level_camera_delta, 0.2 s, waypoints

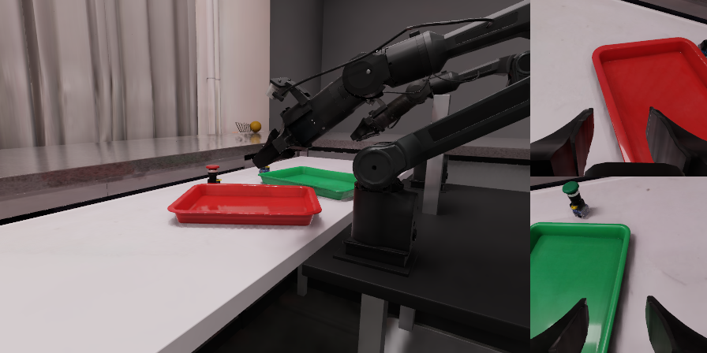R 302 77 1071, -70 63 35, 55 16 82, 44. L 0 78 584, -71 60 37, 37 -13 92, 44. Camera 224, 0 19 98, 100 -1 0

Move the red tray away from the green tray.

R475527514473510480499 L471513505502485469499
